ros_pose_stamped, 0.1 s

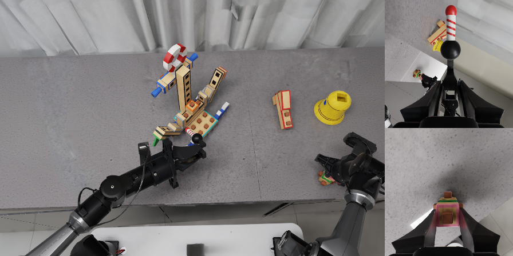R 208 -432 63, 20 -14 -97, -60 -80 0, 31. L 238 -12 211, 49 -84 -22, 47 4 88, 20. Camera -6 -8 888, 42 1 -91, -2 -100 -2
right_pose: {position: {x: 0.2080, y: -0.4322, z: 0.0633}, orientation: {x: 0.941, y: -0.315, z: 0.118, w: 0.037}}
right_gripper: {position: 0.0308}
left_pose: {position: {x: 0.2377, y: -0.0121, z: 0.2110}, orientation: {x: 0.691, y: 0.365, z: 0.024, w: 0.623}}
left_gripper: {position: 0.0200}

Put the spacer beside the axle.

right_pose: {position: {x: 0.2078, y: -0.4320, z: 0.0619}, orientation: {x: 0.941, y: -0.314, z: 0.119, w: 0.037}}
right_gripper: {position: 0.0000}
left_pose: {position: {x: 0.2377, y: -0.0121, z: 0.2111}, orientation: {x: 0.691, y: 0.364, z: 0.024, w: 0.624}}
left_gripper: {position: 0.0000}
